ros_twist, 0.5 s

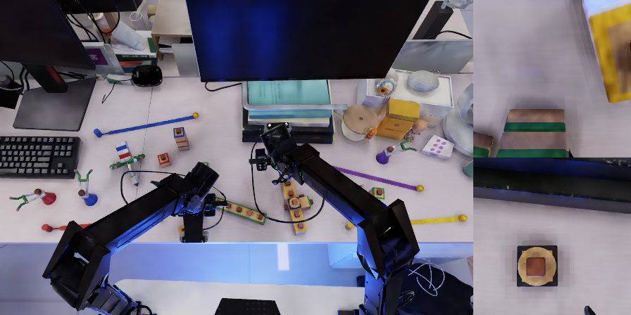R 431 -74 66, 49 7 -87, 12 -99 -1, 57. L 283 140 33, 17 -3 -98, -2 100 -3, 31. Camera 13 3 945, 43 4 -90, 4 -100 -3

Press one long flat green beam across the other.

right_twist: {linear: {x: -0.001, y: -0.001, z: 0.001}, angular: {x: 0.00, y: 0.00, z: 0.00}}
right_gripper: {position: 0.058}
left_twist: {linear: {x: 0.001, y: 0.000, z: 0.000}, angular: {x: 0.01, y: 0.00, z: 0.01}}
left_gripper: {position: 0.018}
